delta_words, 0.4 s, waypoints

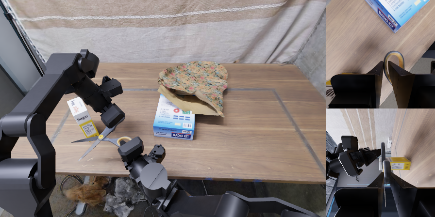R -131 462 284, -61 1 80, 1 100 0, 8. L -179 456 398, 30 94 16, 63 -7 -78, 7. Camera 614, -1 73 69, 100 2 0

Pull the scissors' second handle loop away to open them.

R right 0 open 34 L left 1 away 1 tipaway 0 close 7
